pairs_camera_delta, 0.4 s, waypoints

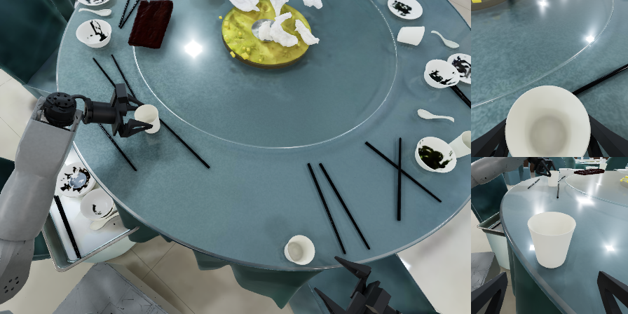R 223 282 634, -76 -52 40, 64 -68 34, 87. L -261 -118 778, 79 0 61, 29 88 -37, 67. Camera 737, 5 -40 -91

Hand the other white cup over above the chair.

R: position x=+0 y=+0 z=+0 grip=+1 | L: position x=+0 y=-9 z=-19 grip=-40
